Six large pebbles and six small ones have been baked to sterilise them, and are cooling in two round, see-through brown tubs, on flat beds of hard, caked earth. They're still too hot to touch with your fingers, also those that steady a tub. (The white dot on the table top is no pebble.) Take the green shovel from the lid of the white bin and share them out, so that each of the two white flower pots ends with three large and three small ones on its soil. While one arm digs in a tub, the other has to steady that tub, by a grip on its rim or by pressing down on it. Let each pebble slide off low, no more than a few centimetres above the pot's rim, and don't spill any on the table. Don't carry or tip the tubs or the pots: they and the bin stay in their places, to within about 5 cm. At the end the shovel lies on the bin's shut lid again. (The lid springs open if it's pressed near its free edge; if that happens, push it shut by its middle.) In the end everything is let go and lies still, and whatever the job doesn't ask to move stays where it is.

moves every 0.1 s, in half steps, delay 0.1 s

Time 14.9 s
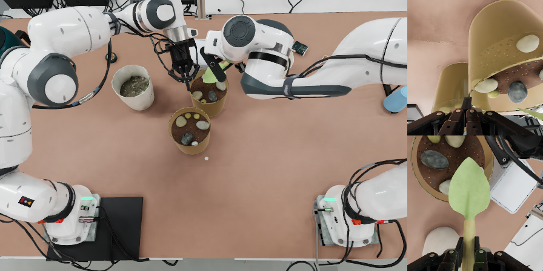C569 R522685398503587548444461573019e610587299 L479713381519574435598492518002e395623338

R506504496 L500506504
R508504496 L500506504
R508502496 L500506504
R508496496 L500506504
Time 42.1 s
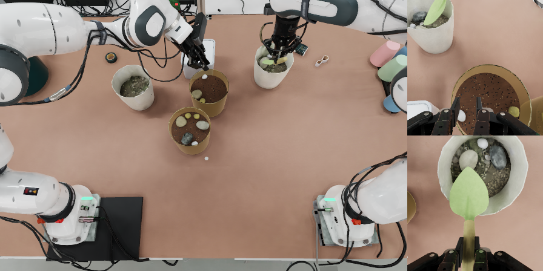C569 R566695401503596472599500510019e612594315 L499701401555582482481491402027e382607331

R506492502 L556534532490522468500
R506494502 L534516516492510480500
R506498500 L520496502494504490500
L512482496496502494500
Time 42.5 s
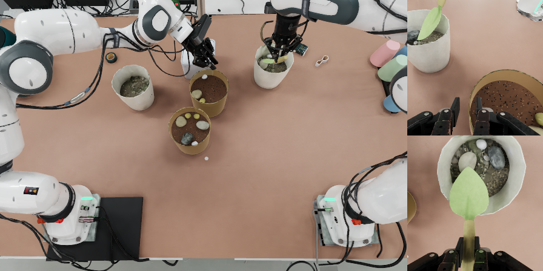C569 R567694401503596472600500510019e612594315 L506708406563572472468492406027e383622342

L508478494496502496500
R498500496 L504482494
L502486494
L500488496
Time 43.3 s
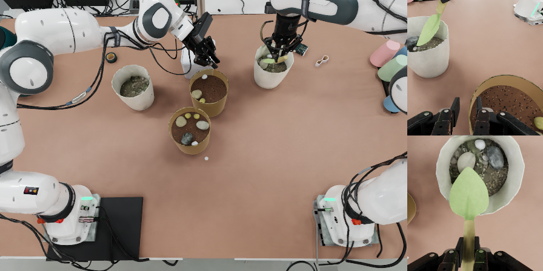C569 R567694401503596472600499509019e611594315 L508706406564571471466492406027e383623343

hold
hold
hold
hold
hold
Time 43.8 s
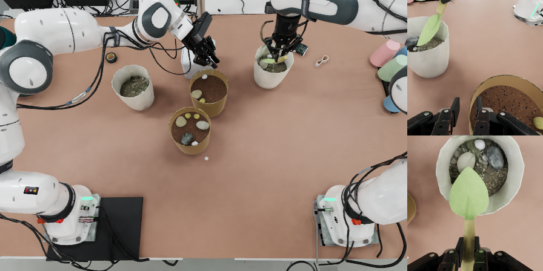C569 R567694401503596472600499509019e611594315 L507706406564571470466492406027e383623343

hold
hold
hold
hold
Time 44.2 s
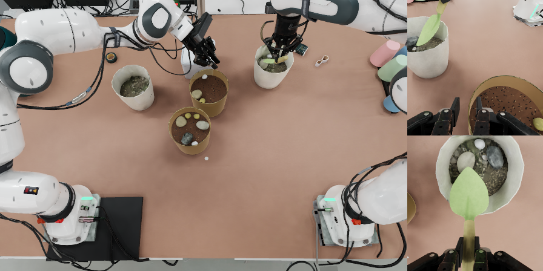C569 R567694401503596472600499509019e611594315 L508706405565570470466491406027e383623343

hold
R502476502502496500490 L498504502
R504452502502492498490 L498510502
R494428488504480496490 L496520502
R482410476508466494490 L494530504
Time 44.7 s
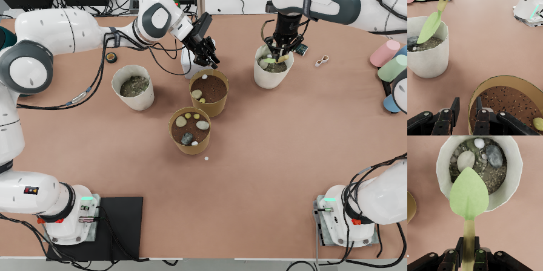C569 R567691400503596472600500509019e612593313 L507706406565570470466491406027e383624343

R446428448512450490490 L494538504
R416452424516438486490 L492542506
R396478408520428484490 L492538506
R394498400520424484490 L492532506
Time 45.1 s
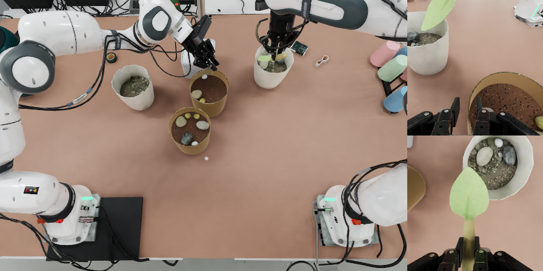C569 R558680392510597478595496530019e611590306 L507710406565569469468489406027e383625344

R400510410524418486490 L494522504506502500500
R408516420526416488490 L494516504506504500500
R410518438530412490490 L494512504508504500500
R406518450530410492490 L494510504508504500500
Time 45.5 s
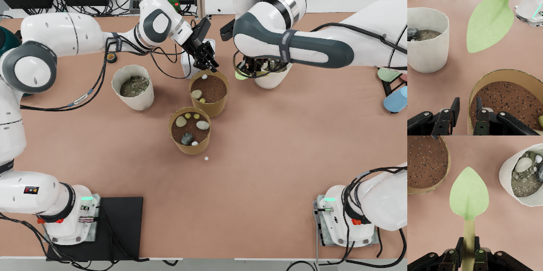C569 R540681375522598495576486563019e608587297 L507712406565569469468488406027e383627345

R402526492530414494490 L494510504508504500473
R398534530528420494490 L494510504508504500473
R412536558522436496490 L494510502506504502474
R422538572516448496490 L494508500504502502492
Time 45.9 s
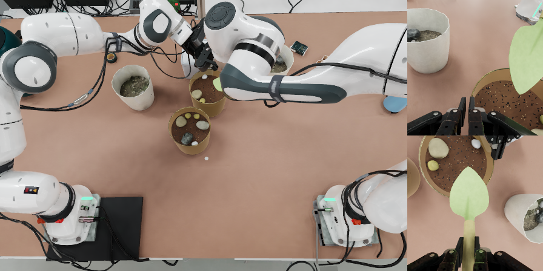C569 R525684370521596518545474585019e607586293 L507712406566569470467490406005e382627345

R444530562508466498490 L494508502
R458520548504478498490 L494510502
R470506538504488498490 L494510502
R476498534504490498490 L494510502
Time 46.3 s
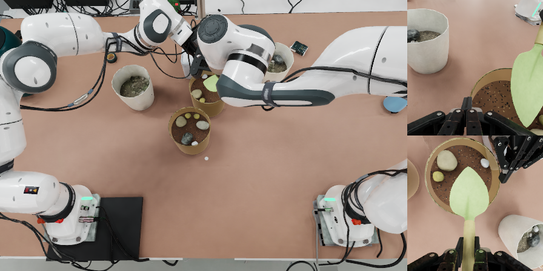C569 R520689375518595525532471590019e604588296 L507712406566569470467490406002e382627345

R478496530504492498490 L494510502
R480498530504492498490 L494510502
R482502524502494498490 L494510502
R486506516 L494510502
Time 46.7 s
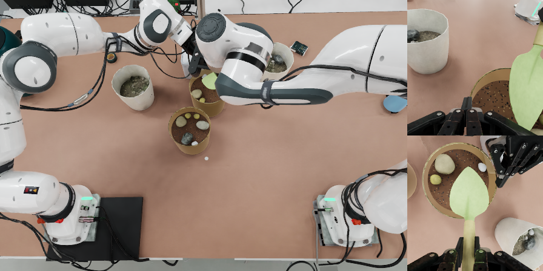C569 R518688377518595527530469590019e603588297 L507712406566569470467490406002e382627345

R490506508 L494510502
R496502502 L494510502
L494510502
R504494496 L494510502
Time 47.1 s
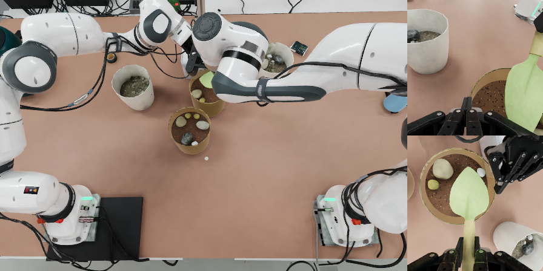C569 R516689379518595527528469591019e601590299 L507712406566569470467490406002e382627345

R508494494 L494510502
R508494496 L494510502
R508496496 L494510502
R508496498 L494510502
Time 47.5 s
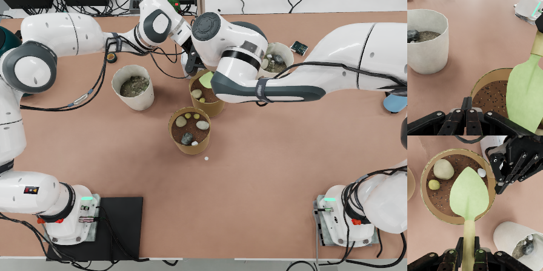C569 R516689379518595527528469591019e601590299 L507712406566569470467490406002e382627345

R506496498 L494510502
R506496496 L494510502
R504496496 L494510502
R504496496 L494510502
R504498496 L494510502
R504502496 L494510502
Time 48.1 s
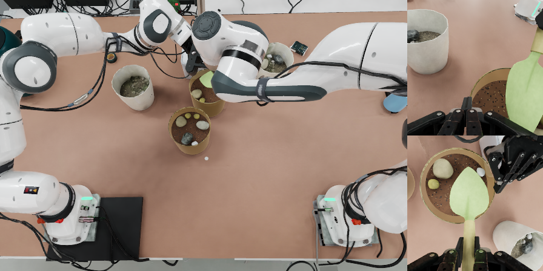C569 R516688379518595527529469591019e601590299 L507712406566569470467490406002e382627345

R504504496 L494510502
R504504496 L494510502
R502504498 L494510502
L494510502
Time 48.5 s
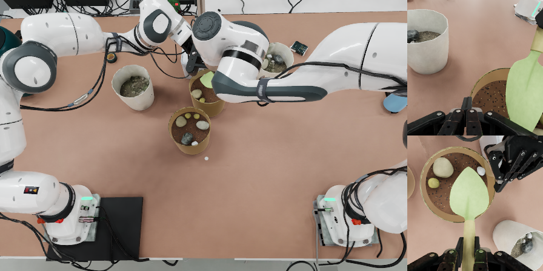C569 R517689379518595527528469591019e601590299 L507712406566569470467490406002e382627345

L494510502
L494510502
L494510502
R508502508496488504490 L494510502
R516506516492476508490 L494510502
R528510526486462514490 L494510502
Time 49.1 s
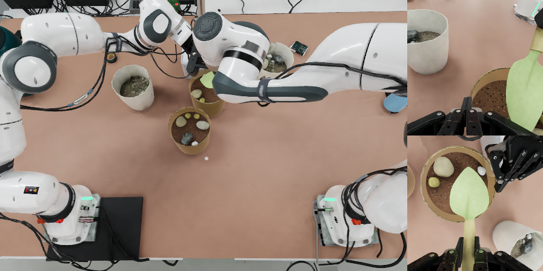C569 R517689380517595527525469592019e602589298 L507712406566569470466491406002e382627345

R536512530482454516490 L494510502
R538514532480450518490 L494510502
R532516532480448520490 L494510502
R520534526482454518490 L494510502
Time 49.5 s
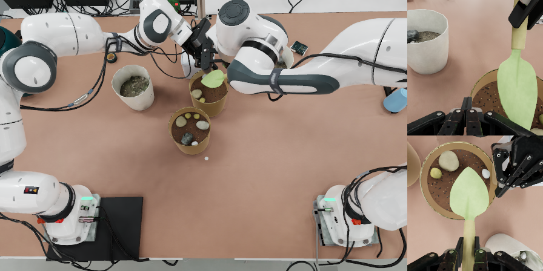C569 R522691386505597522504478597019e607588298 L507712406566569470466491406002e382627345

R512552522484460516490 L494510502
R500562510488476510490 L494510502
R490566502492488506490 L494510502
R482560500494496500490 L494510502
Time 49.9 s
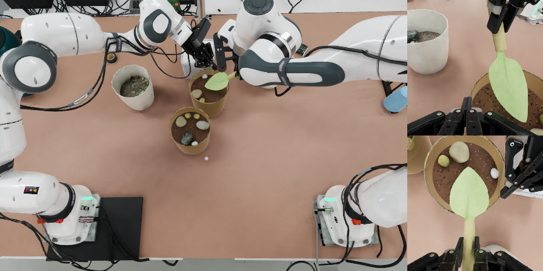C569 R527696389496599517486483598019e609587299 L507712406566569470466491406002e382627345

R478552500496500496490 L494510502
R476540502496500500490 L494510502
R472532504 L494510502
R470530504498502508490 L494510502
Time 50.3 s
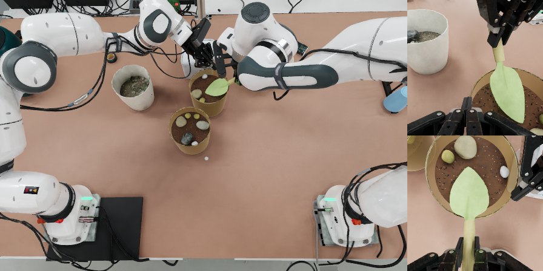C569 R527703388496599514484485598019e608588301 L507712406566569470466491406002e382627345

R468532500498504512490 L494510502
R464534492498504514490 L494510502
R462534486496504516490 L494510502
R458528482494504512490 L494510502
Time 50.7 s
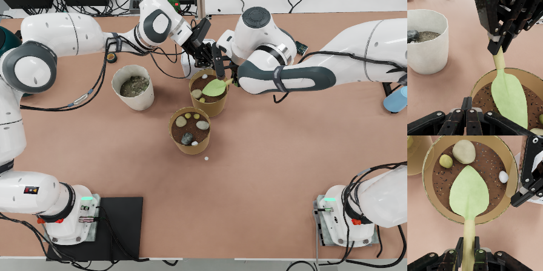C569 R524705388492598516484483597019e607589302 L507712406566569470466491406002e382627345

R456522482494504508490 L494510502
R452516482494504504490 L494510502
R448514482494506504490 L494510502
R448512486494506502490 L494510502
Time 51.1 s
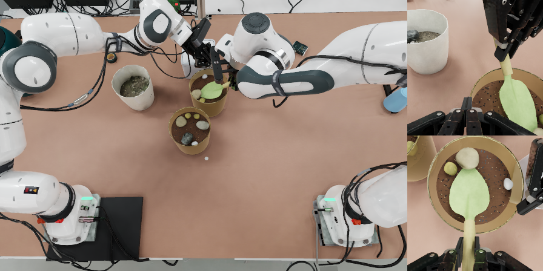C569 R521707385490598516484483597019e607589302 L507712406566569470466491406002e382627345

R448512490494506502490 L494510502
R456510498494504502490 L494510502
R464510504496504500490 L494510502
R472510508496504500490 L494510502
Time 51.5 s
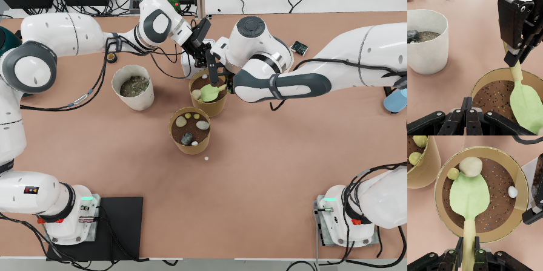C569 R518707382489598515485483597019e606589302 L507712406566569470466491406002e382627345

R474510508496504500490 L494510502
R478512510490506506490 L494510502
R480516510486506510490 L494510502
R484518510478508516490 L494510502
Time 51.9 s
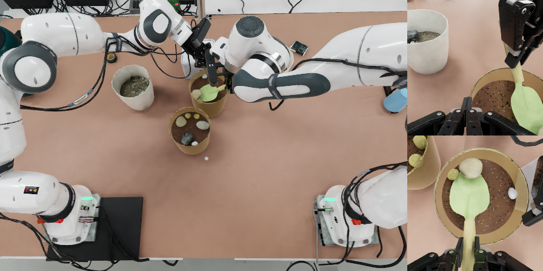C569 R517707382489598515486484598019e606590303 L507712406566569470466491406002e382627345

R490516512474506522490 L494510502
R488512512472506520490 L494510502
R486506512474504518490 L494510502
R488500512480502514490 L494510502
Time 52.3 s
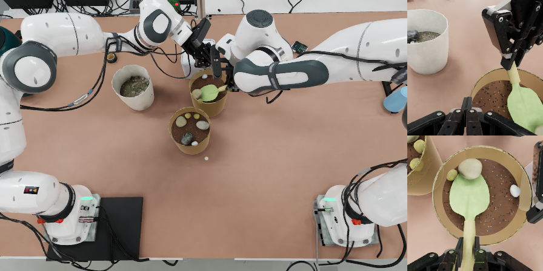C569 R519710383482598505491493599019e607590305 L507712406566569470466491406002e382627345

R490496512486500514490 L494510502
R498492514490500520490 L494510502
R506490514492500524490 L494510502
R514488516492500532490 L494510502
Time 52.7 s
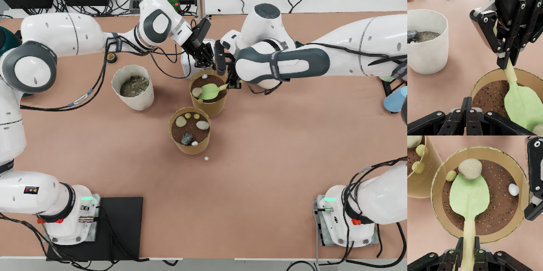C569 R519709385476597499491499600019e608591307 L507712406566569470466491406002e382627345

R524488516494500536490 L494510502
R528476512496502534490 L494510502
R530464510500502528490 L494510502
R522456504502502520490 L494510502
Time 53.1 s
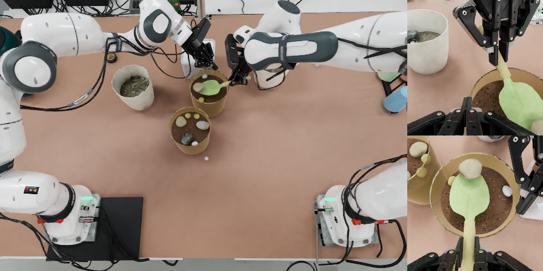C569 R522709388461592494490502600019e611590308 L507712406566569470466491406002e382627345

R514454498502502514490 L494510502
R506464492502502508490 L494510502
R502474488 L494510502
R500482488 L494510502
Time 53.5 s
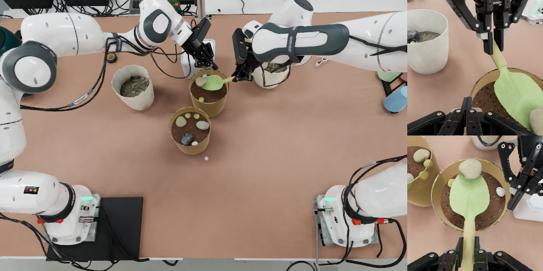C569 R524705389456590496491500600019e613589306 L507712406566569470466491406002e382627345

R500488490 L494510502
R502488494 L494510502
R502488494 L494510502
R502488496 L494510502
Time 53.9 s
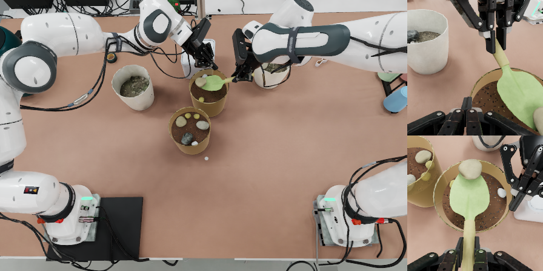C569 R524704388455589496491501600019e613588305 L507712406566569470466491406002e382627345

R504490496 L494510502
R502494496 L494510502
L494510502
L494510502
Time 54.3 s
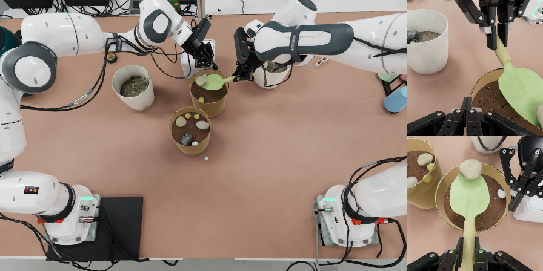C569 R525703388454589496492500600019e614588304 L507712406566569470466491406002e382627345

L494510502
L494510502
L494510502
L494510502
L494510502
L494510502
L494510502
L494510502
R502504504500500504490 L494510502
R506506506502500506490 L494510502
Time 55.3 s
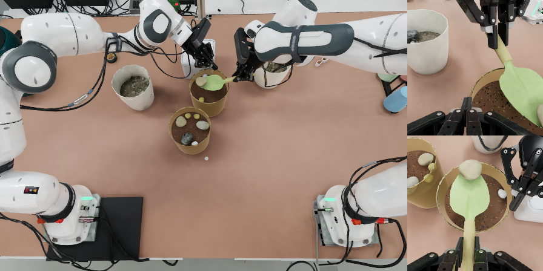C569 R525702387454589496491500600019e614588303 L507712406566569470466491406002e382627345

R520512512504498510490 L494510502
R532516518508498514490 L494510502
R556516532508496510490 L494510502
R578512542506494506490 L494510502
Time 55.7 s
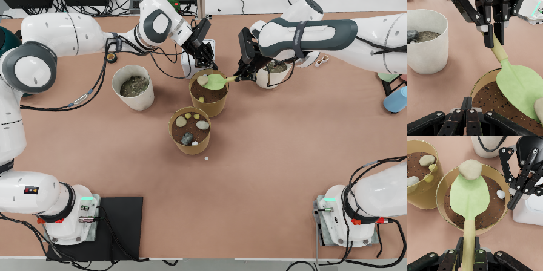C569 R527704389449586496490499599019e615588304 L507712406566569470466491406002e382627345

R604506558504492502490 L494510502
R624500568502488502490 L494510502
R636496578500486500490 L494510502
R642494586500486500490 L494510502
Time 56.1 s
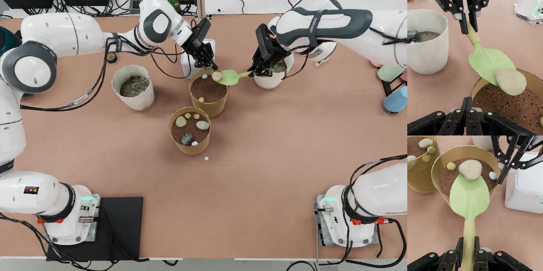C569 R543705396447585495485496599019e619588305 L507712406566569470466491406002e382627345

R642498590500484498490 L494510502
R640506592500482496490 L494510502
R638516592498482496490 L494510502
R636522594498482496490 L494510502
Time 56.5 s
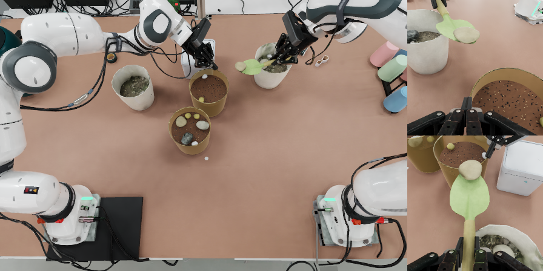C569 R566702408446584493479495598019e625589309 L507712406566569470466491406002e382627345

R632530594496482496490 L494510502
R628534592496482494490 L494510502
R624536588498482492490 L494510502
R620536586498484488490 L494510502
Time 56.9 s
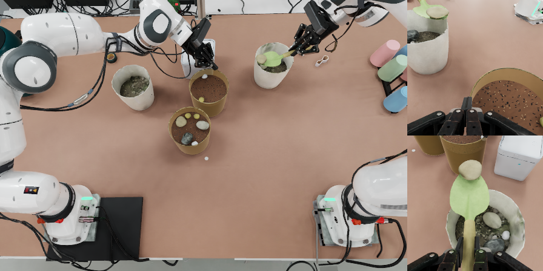C569 R586703419446584489471494596019e630594318 L507712406566569470466491406002e382627345

R594520568502488468490 L494510502
R568504552508490450490 L494510502
R530486532512494436490 L494510502
R500470518516498428490 L494510502
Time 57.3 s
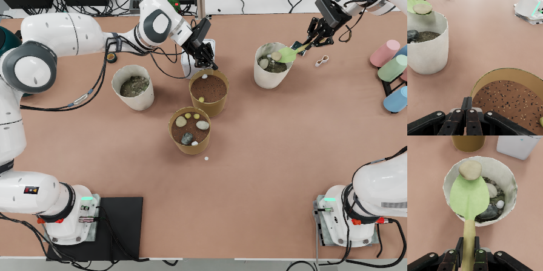C569 R600705427458590488465496593019e633598324 L507712406566569470466491406002e382627345

R484462506520502426490 L494510502
R482458498522504426490 L494510502
R484458490524506426490 L494510502
R486460486526506428490 L494510502
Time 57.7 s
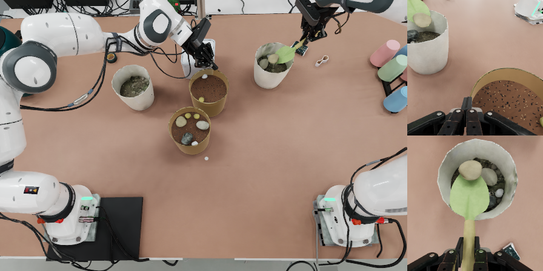C569 R596700429491599495463501593019e624595320 L507712406566569470466491406002e382627345

R490468488526504438490 L494510502
R492474490522502450490 L494510502
R508464494516504468490 L494510502
R522450498512504480490 L494510502
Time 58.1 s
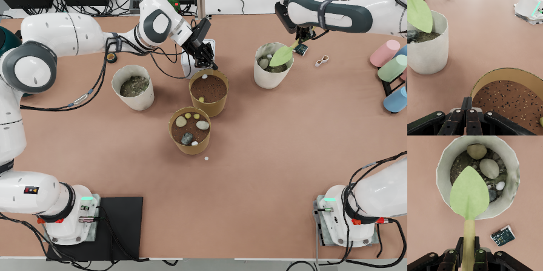C569 R590695426518598505463502593019e618592315 L507712406566569470466491406002e382627345

R520426494510508492490 L494510502
R512406486512510496490 L494510502
R460424458514514506490 L494510502
R412450432516518514490 L494510502
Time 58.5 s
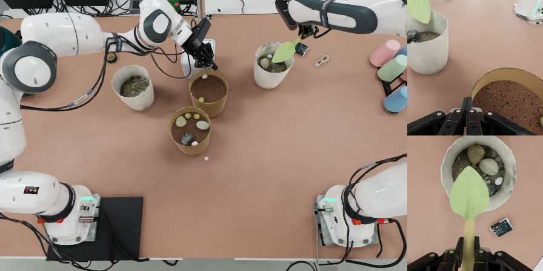C569 R590686425521597509466499594019e618590310 L507712406566569470466491406002e382627345

R374482406518520518490 L494510502
R358504394520520520490 L494510502
R354516390524520520490 L494510502
R358522390524522522490 L494510502
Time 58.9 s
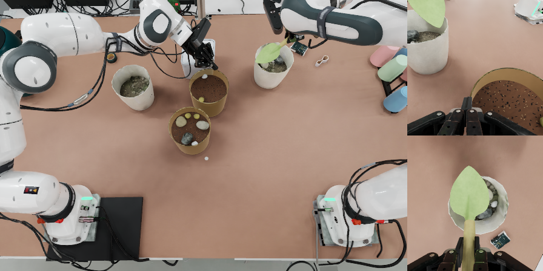C569 R571681413512598514474489596019e617586300 L507712406566569470466491406002e382627345

R362524390526524522490 L494510502
R362524392526524522490 L494510502
R368526398526522520490 L494510502
R374528406526522518490 L494510502
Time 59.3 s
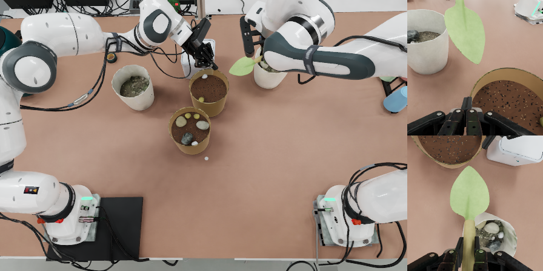C569 R548685397502597524487477596019e616584291 L507712406566569470466491406002e382627345

R380532416528520514490 L494510502
R382538422528520512490 L494510502
R402532438524516510490 L494510502
R416528454520512510490 L494510502
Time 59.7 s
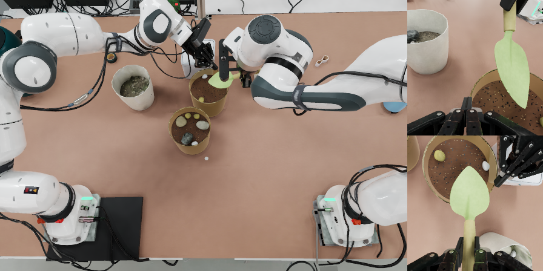C569 R529690382498594535499465594019e614583287 L507712406566569470466491406002e382627345

R446518482514506508490 L494510502
R468512502508504506490 L494510502
R482508512506502504490 L494510502
R486506516506500502490 L494510502
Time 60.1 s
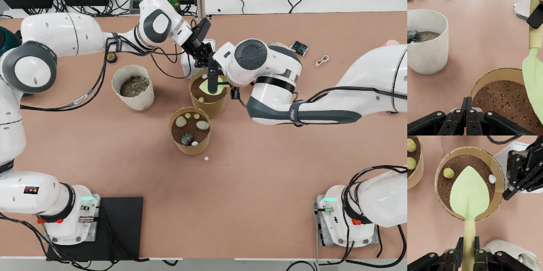C569 R522693376497592539504461592019e613583287 L507712406566569470466491406002e382627345

R486504516506500502490 L494510502
R486504516506500502490 L494510502
R488504512 L494510502
R490502510 L494510502
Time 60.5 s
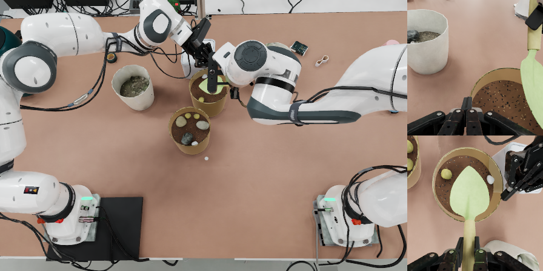C569 R522693377497591541504459591019e612584287 L507712406566569470466491406002e382627345

R490500506 L494510502
R492496502 L494510502
R494496500 L494510502
R498496500 L494510502
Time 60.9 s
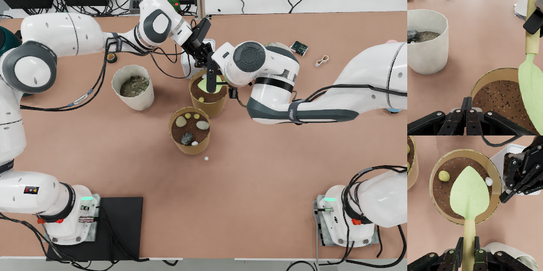C569 R520694378496591541504459591019e612584288 L507712406566569470466491406002e382627345

L494510502
L494510502
R504500500 L494510502
R504500498 L494510502
L494510502
L494510502
L494510502
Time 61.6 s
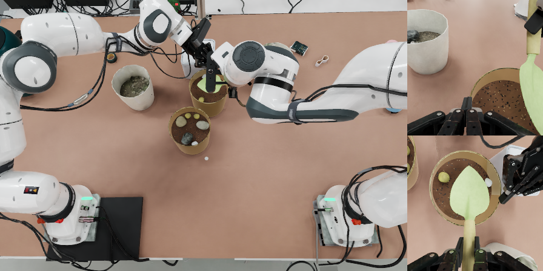C569 R520693378496591541504459591019e612584289 L507712406566569470466491406002e382627345

L494510502
L494510502
R500520498502498502490 L494510502
R500542498502498504490 L494510502
R500564496502498506490 L494510502
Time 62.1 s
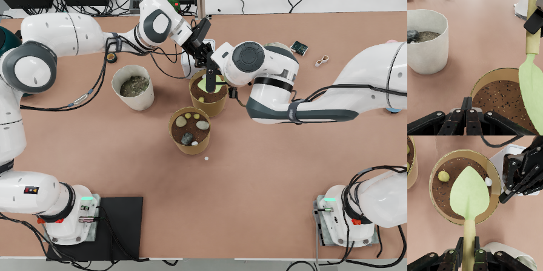C569 R520694378497591542504458591019e611584289 L507712406566569470466491406002e382627345

R500580494500498506490 L494510502
R502574494498498504490 L494510502
R502560496498500500490 L494510502
R494538490498502498490 L494510502
